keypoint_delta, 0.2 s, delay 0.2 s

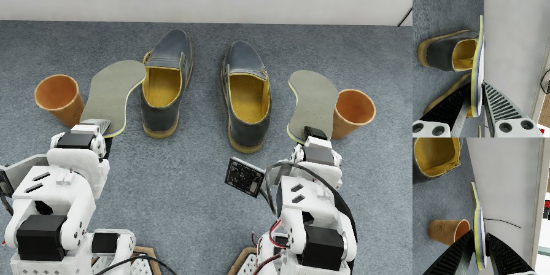R 138 331 169, 15 43 89, 8 -90 42, 6. L -113 321 169, 3 49 87, 0 -87 49, 6. Camera 549, 4 91 42, 100 -4 0

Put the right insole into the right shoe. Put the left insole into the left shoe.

R484467472435520487432534487 L509486496530523485527511488
